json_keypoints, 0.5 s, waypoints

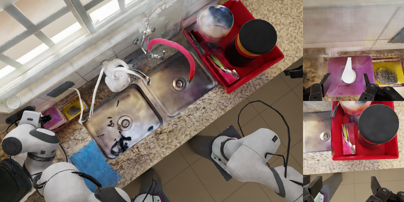R 201 -591 462, 26 -2 -97, -9 -100 0, 88. L 695 434 190, 39 -1 -92, -6 -100 -1, 62. Camera 318 16 1214, 13 -9 -99, -58 -82 0
{"right": {"points": [170.3, -588.5, 577.9, 206.0, -536.9, 462.2, 196.8, -644.5, 461.8]}, "left": {"points": [647.3, 435.3, 300.2, 692.3, 392.5, 189.6, 696.8, 474.6, 190.3]}}

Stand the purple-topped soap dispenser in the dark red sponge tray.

{"right": {"points": [170.3, -588.4, 577.8, 206.0, -536.6, 462.1, 196.8, -644.4, 461.7]}, "left": {"points": [587.3, 422.0, 389.4, 629.5, 365.3, 278.4, 634.6, 473.2, 277.7]}}
